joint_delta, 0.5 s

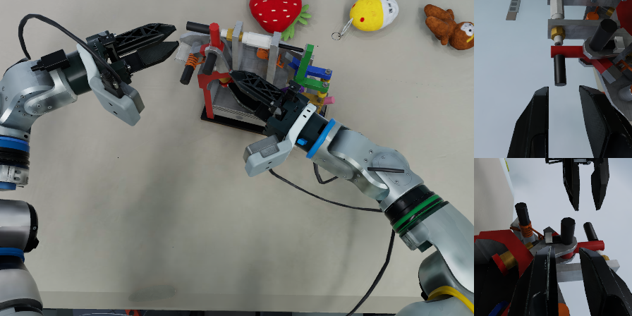R joints -63 -58 58 6 -14 -25 -9, 364 -42 205, 56 82 9, -3 -8 100, 22. L joints -65 51 -22 43 23 -61 -19, 403 45 247, 45 -89 -1, -2 0 -100, 24. Camera 80 -42 663, 36 0 -93, 0 -100 0

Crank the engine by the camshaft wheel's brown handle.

R574343511301452606562503 L608519506358281629381516
